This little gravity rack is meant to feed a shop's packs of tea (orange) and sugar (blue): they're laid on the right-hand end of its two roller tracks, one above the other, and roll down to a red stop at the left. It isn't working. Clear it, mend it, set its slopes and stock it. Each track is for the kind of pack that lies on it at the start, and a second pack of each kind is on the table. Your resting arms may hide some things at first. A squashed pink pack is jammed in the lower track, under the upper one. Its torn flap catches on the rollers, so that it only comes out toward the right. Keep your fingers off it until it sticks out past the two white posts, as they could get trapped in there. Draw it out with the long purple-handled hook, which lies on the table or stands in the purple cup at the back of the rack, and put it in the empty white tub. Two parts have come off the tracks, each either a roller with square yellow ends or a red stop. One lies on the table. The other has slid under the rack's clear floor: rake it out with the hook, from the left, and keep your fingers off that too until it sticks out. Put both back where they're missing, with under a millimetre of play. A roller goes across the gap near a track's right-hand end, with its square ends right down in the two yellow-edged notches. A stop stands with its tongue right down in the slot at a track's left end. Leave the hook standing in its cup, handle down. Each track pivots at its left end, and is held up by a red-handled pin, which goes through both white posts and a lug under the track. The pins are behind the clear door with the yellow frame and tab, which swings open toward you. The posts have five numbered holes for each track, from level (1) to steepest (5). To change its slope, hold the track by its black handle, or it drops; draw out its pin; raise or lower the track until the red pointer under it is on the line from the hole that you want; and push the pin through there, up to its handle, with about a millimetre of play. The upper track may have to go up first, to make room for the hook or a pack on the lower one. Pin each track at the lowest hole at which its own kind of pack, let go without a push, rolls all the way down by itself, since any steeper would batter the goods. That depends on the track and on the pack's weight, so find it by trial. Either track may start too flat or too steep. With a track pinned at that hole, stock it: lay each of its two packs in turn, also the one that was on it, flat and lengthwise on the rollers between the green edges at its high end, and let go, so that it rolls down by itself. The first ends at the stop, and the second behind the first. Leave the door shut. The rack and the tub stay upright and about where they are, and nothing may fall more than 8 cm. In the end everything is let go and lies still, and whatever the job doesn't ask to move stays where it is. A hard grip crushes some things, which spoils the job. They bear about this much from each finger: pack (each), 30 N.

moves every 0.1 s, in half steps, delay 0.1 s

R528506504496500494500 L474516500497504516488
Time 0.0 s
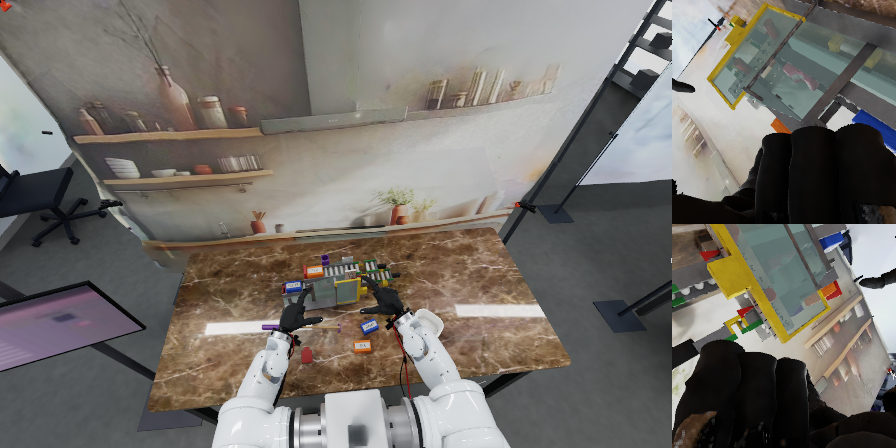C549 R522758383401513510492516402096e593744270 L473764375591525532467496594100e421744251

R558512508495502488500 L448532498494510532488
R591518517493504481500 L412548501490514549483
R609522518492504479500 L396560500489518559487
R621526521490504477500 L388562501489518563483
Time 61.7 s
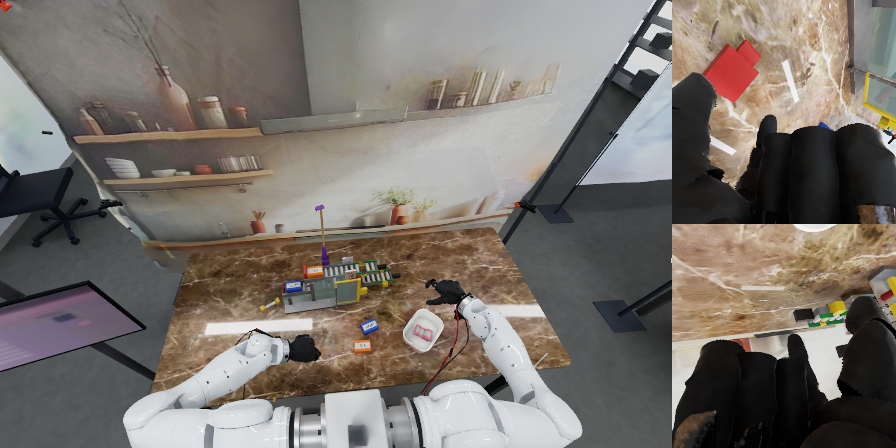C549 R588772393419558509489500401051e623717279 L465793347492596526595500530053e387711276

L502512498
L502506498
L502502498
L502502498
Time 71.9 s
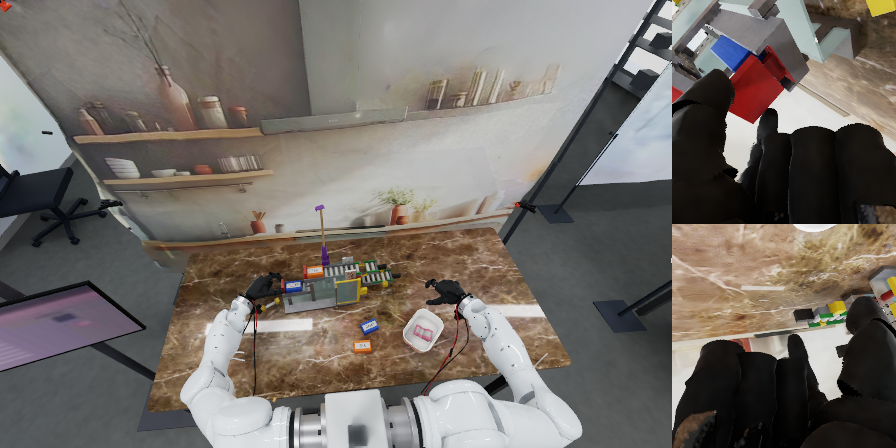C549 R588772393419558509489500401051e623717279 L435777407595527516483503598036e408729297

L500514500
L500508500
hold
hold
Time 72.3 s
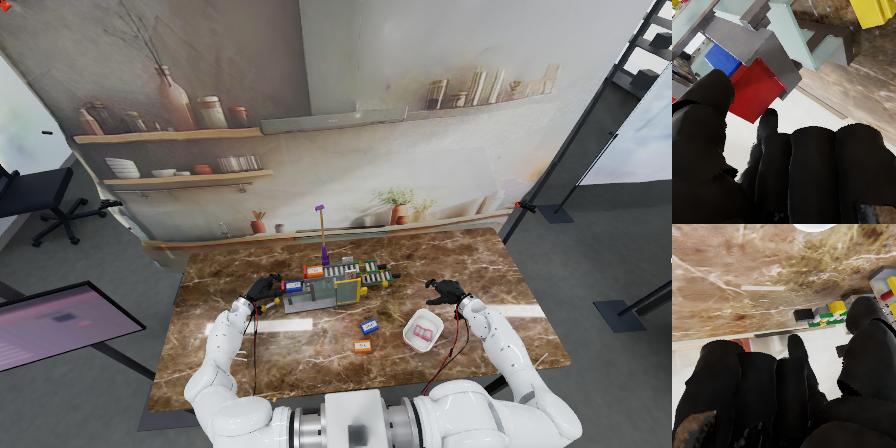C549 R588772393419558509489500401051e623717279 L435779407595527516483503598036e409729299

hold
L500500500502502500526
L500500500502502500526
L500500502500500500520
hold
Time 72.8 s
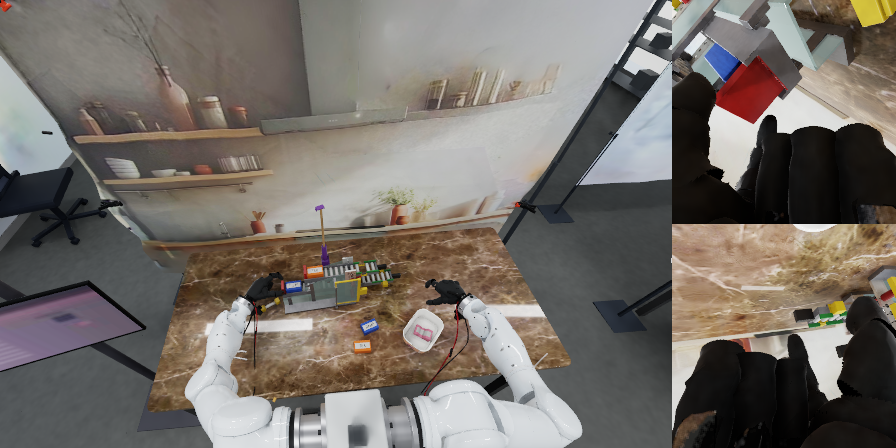C549 R588772393419558509489500401051e623717279 L435779407595527515483503599054e409729299

hold
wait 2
L492492497
L484484497
L470474496
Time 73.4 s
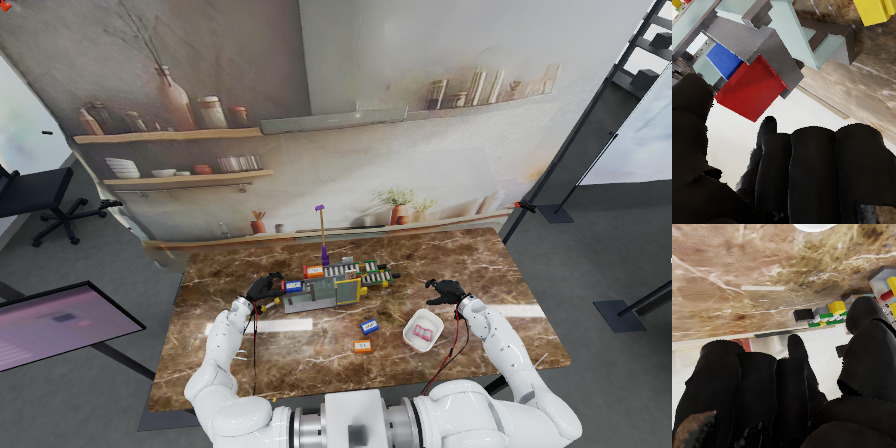C549 R588772393419558509489500401052e623717279 L435778407595527515484503599056e409729299

L462468497
L464470497
L470474498
L480482498
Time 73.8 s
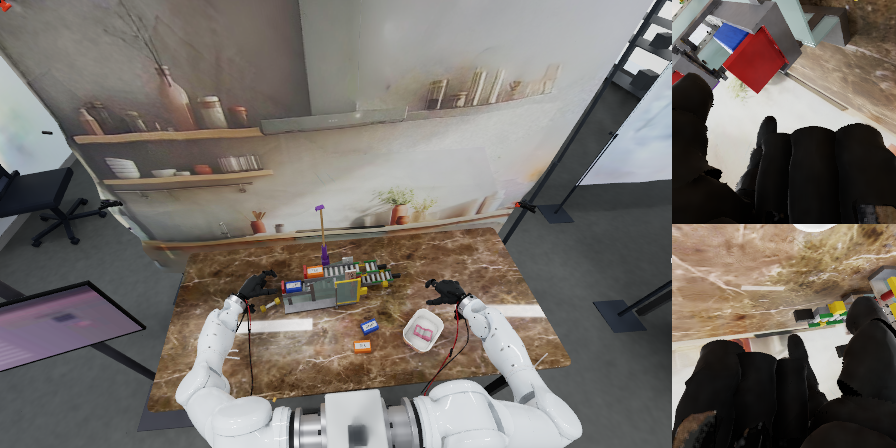C549 R588772393419558509489500401052e623717279 L429773406595527515484503599056e405727297

L484486499
L481510490495490518500
L471532482489482533500
L469550465482478549493
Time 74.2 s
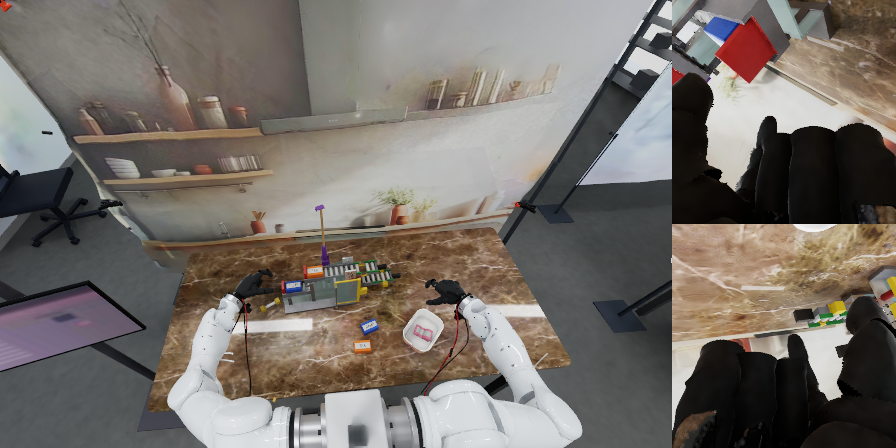C549 R588772393419558509489500401052e623717279 L424773406591536519478504597056e401724292

L465562459477474560493
L467564455479472563492
L469564457479472563495
L481558464482480547500
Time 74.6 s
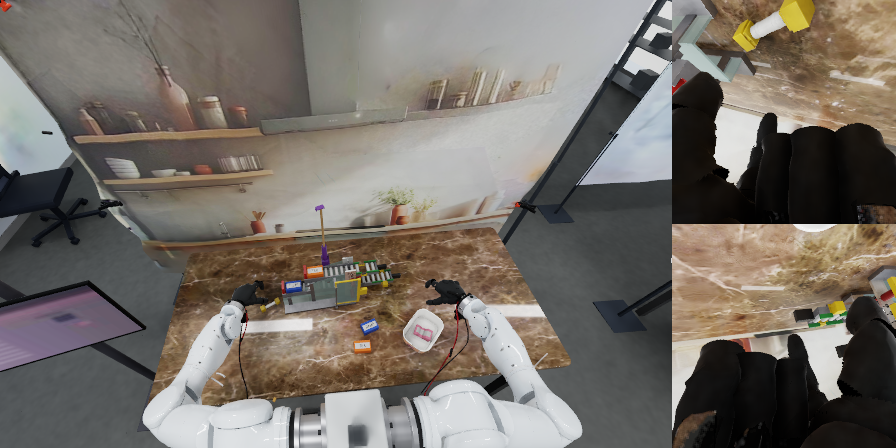C549 R588772393419558509489500401052e623717279 L415786399561574528455504589047e393720282

L490546475487486533500
L495536488495492518500
L508526497
L502516500
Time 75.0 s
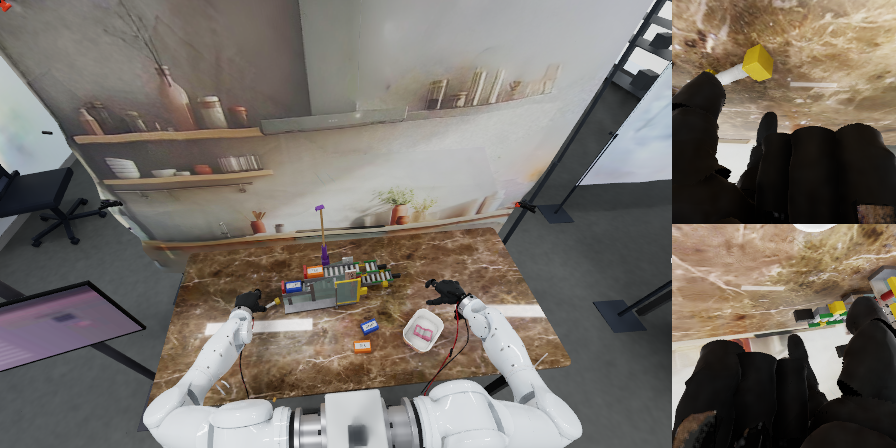C549 R588772393419558509489500401052e623717279 L412794395542587527447500585045e393720281

L500508498
hold
hold
L500512502500504500500
L498522502
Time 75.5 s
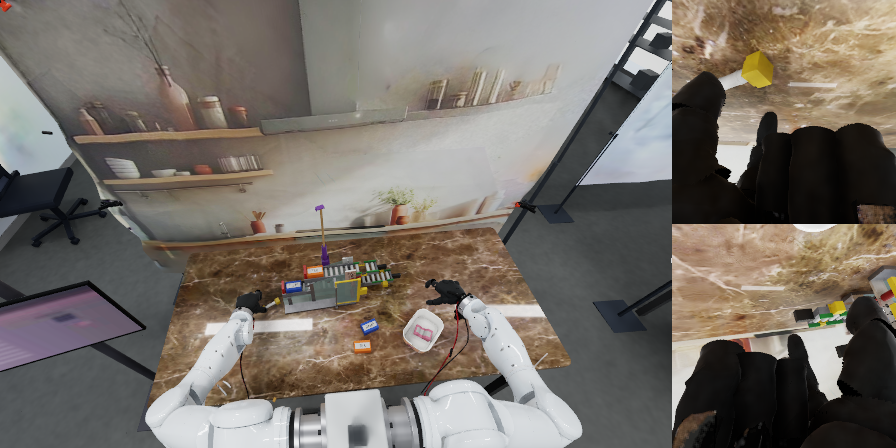C549 R588772393419558509489500401052e623717279 L413796395542587527447500585045e394722281

L498530502
L500534502
L502530502500502500488
L500522502498502500488
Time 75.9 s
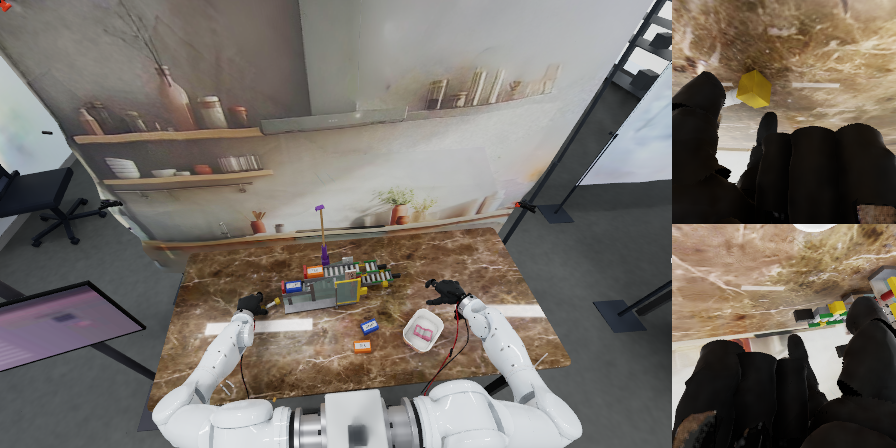C549 R588772393419558509489500401052e623717279 L412801395543587526448500586045e396724283

L498510502500500500464
L500504502500500500468
L500502500500500500485
L500502500500500500485
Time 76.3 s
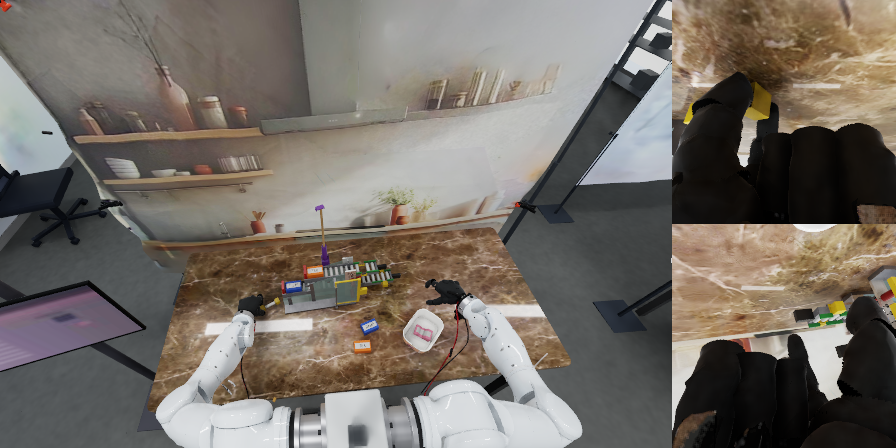C549 R588772393419558509489500401052e623717279 L412804395543587526449500586019e397725284

L500502500500500500485
hold
R479492486489504513500 L500484498
R458484473480508527500 L500468498
R437474457471512540500 L498430496504506502490
R424470446462514547500 L497404492508512507490
